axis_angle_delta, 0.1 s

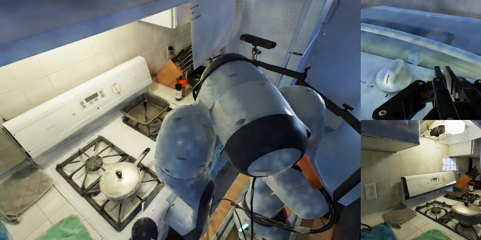R 261 226 -70, 17 -32 -93, -11 93 -34, 11. Camera 31 409 780, 46 -57 -68, -78 -63 0

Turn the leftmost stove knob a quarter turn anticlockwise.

position: 0.1 -0.2 0.0; rotation: -0.97 0.01 0.23 15.0; gripper: 0.0
